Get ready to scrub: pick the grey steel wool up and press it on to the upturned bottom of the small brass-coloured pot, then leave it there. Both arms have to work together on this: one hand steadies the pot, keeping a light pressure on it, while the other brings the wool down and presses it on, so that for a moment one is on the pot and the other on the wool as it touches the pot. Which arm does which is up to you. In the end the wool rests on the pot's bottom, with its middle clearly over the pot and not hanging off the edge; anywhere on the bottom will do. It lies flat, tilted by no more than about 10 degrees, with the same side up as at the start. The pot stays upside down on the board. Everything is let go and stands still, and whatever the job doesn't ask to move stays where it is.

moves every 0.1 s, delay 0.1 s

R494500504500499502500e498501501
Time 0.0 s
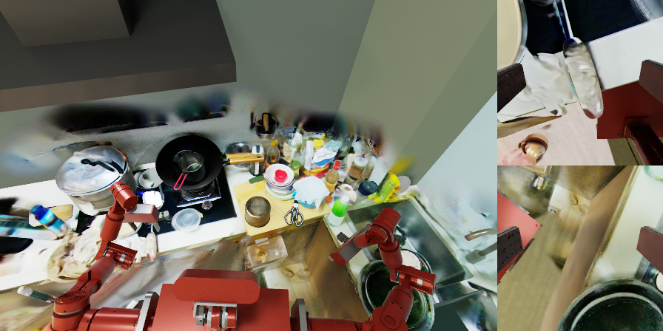C549 R595743347497597524580488559094e635722317 L394755374502600500600498496094e373730336

R477498514501494506500e492502505
R458496526501488512500e485504510
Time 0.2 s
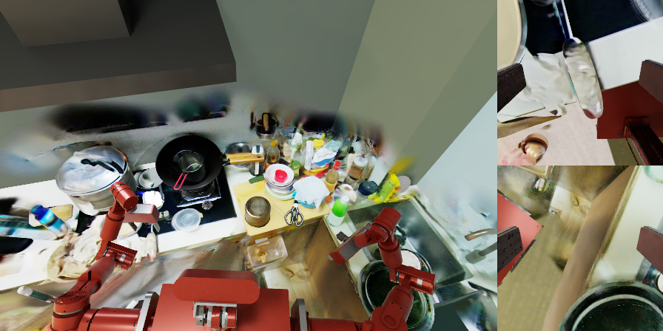C549 R593743348494597524579490560094e634722318 L394755374502600500600498496094e373730336

R442494536502485516500e479506512
R431493545504484518500e474507515
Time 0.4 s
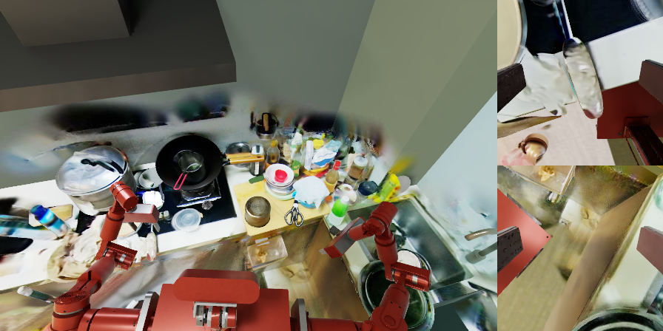C549 R583743356482595524574497567094e630723320 L394755374502600500600498496094e373730336

R426492551506484519500e470507515
R426493555507486519500e467508514
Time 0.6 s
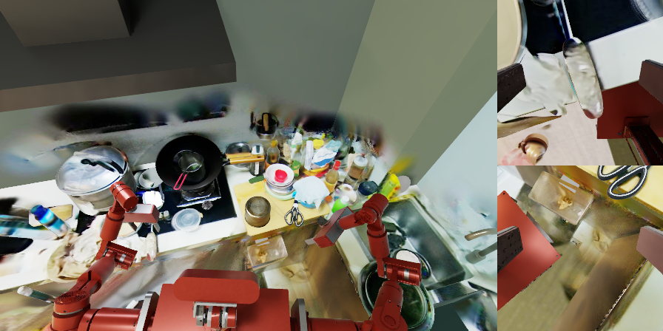C549 R568741367466591525565504576094e625725323 L394755374502600500600498496094e373730336

R431496556509488516500e466507513
R436501554510490513500e466507511
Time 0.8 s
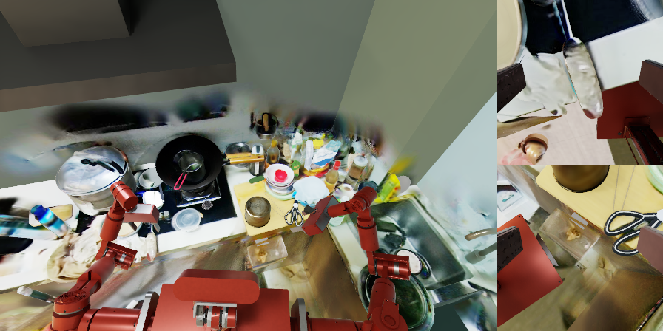C549 R553740380452584526557507582094e618727326 L394755374502600500600498496094e373730336

R446504548510492511500e469505508
R455507540509494508500e473504506
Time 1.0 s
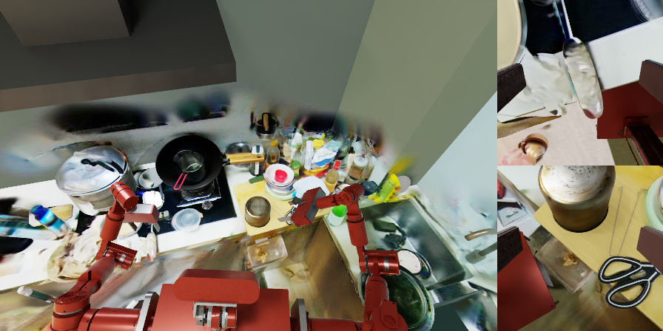C549 R541742392443577529551505586094e611728329 L394755374502600500600498496094e373730336

R468506530507497504500e479502505
R480503517504498502500e486500504
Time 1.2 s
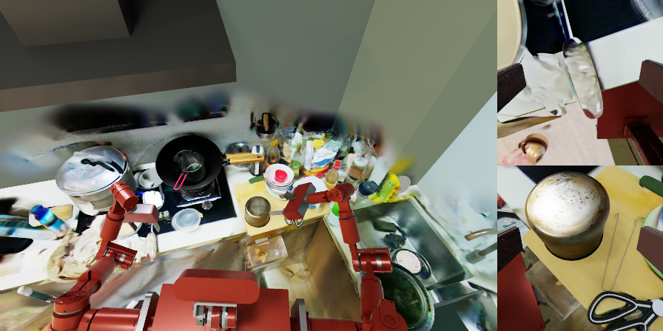C549 R533744400439573531548502588094e606729330 L394755374502600500600498496094e373730336

R491499506e495499502
R496497501
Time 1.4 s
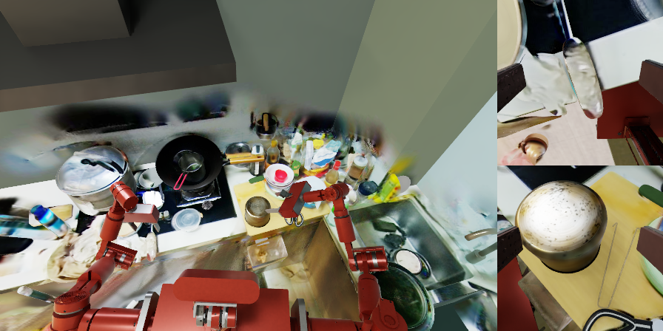C549 R531745403438571532547502588094e604729330 L394755374502600500600498496094e373730336

R498497500
R498496499
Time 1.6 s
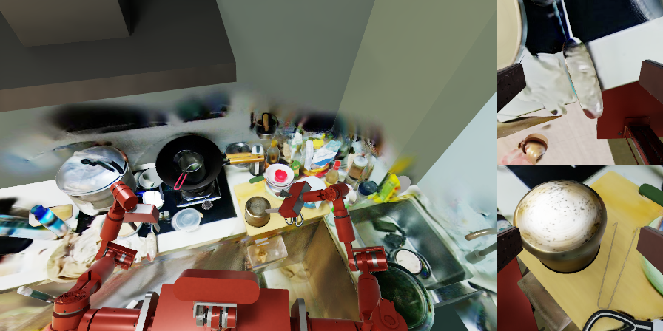C549 R530745403438571532547501588094e604729330 L394755374502600500600498496094e373730336

R498496499
R498497500
R499498500
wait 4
L504501503501499501500e502500501
L514505510503498502500e509502502
L527509519506496503500e519503504
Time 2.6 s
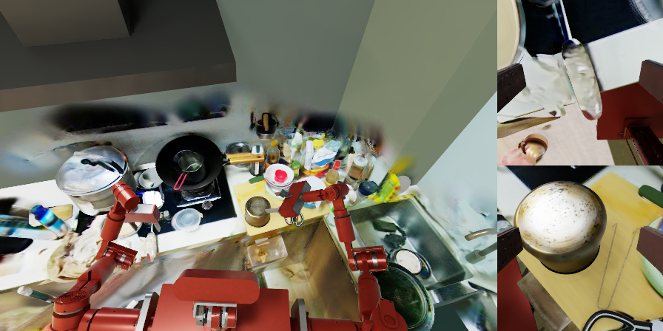C549 R530745403438571532547501588094e604729330 L395756375501600501600499497094e374730337

L539511528509495505500e526503506
L549510533513495506500e532503507
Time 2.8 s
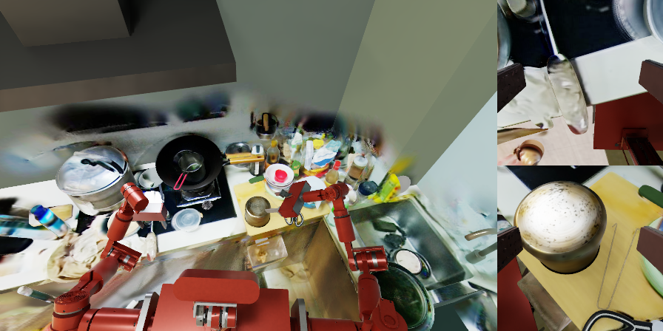C549 R530745403438571532547501588094e604729330 L402758380498600507600501501094e379731338

L559505536518496505500e537503505
L566499536521498503500e539502504
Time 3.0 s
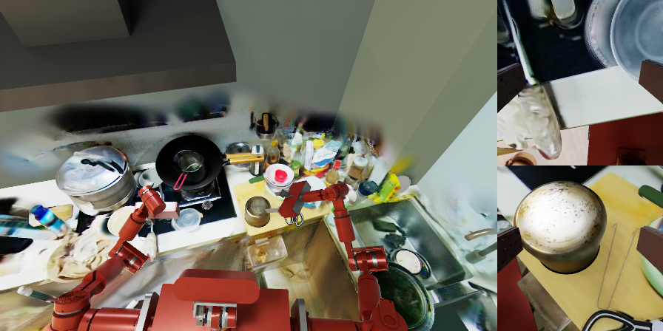C549 R530745403438571532547501588094e604729330 L414760387494598518600505505094e386731339

L570491533522500501500e539500503
L569485528522502500500e537499502
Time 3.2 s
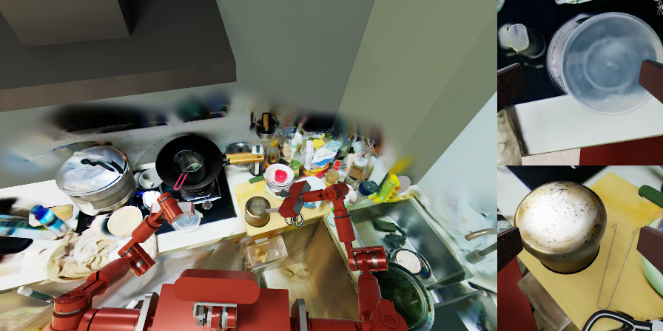C549 R530745403438571532547501588094e604729330 L428759394493594534600505508094e394732339

L564481521521503499500e532498500
L549482513516503498500e524498499
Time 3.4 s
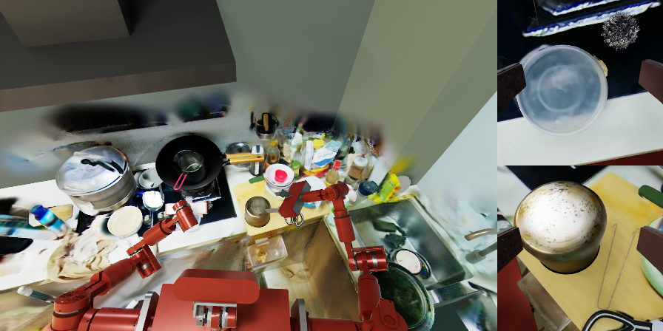C549 R530745403438571532547501588094e604729330 L443755399494587549600503507094e402731339

L531487507509502498500e515499499
L512495502503501499500e506499500
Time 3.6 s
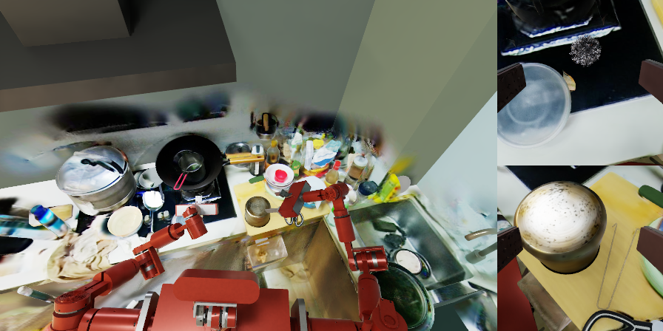C549 R530745403438571532547501588094e604729330 L453752401497582557600501505094e406731339

L502499500
hold
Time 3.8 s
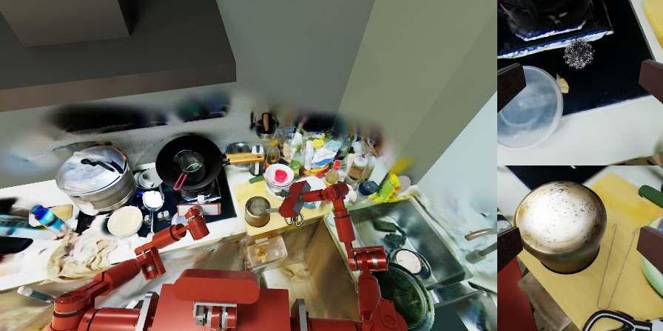C549 R530745403438571532547501588094e604729330 L454751401497581558600500505094e407731339

hold
hold
R498501500500500500460 L499504505501500500477
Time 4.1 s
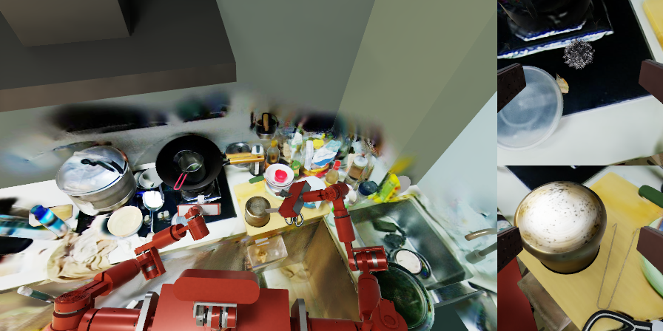C549 R530745403438571532547501588094e604729330 L454751401497581558600500505094e407731339

R496502500500500500460 L498507509501500500477
R496503500500500500460 L497509510500499500491
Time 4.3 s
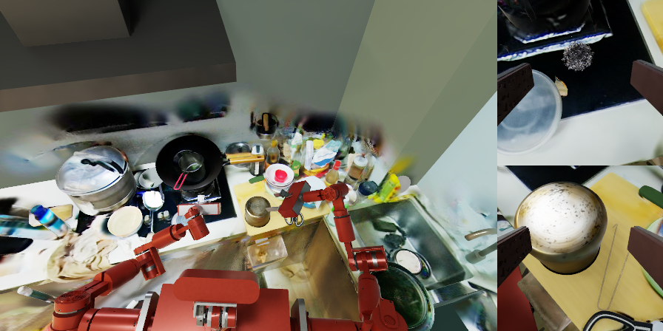C549 R530745403438571532547501588069e603729330 L454752403498581559600500504077e407731339

R497503501500500500460 L498509511
R497502501500500500460e489505498 L498508510
